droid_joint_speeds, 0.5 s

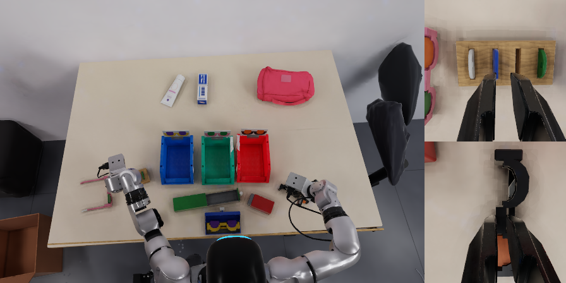R joints -59 -84 65 12 37 24 58, 274 -260 29, 14 31 -94, 89 -46 -2, 9. L joints -64 37 19 41 60 87 -74, 320 339 63, 36 8 -93, 30 -95 4, 13. Camera 33 38 1035, 41 0 -91, 0 -100 0

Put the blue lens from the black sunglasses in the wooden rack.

[0.00, 0.00, 0.00, 0.01, 0.00, 0.00, 0.01, 1.00, -0.04, -0.05, 0.11, 0.05, 0.21, -0.07, -0.08, 0.84]
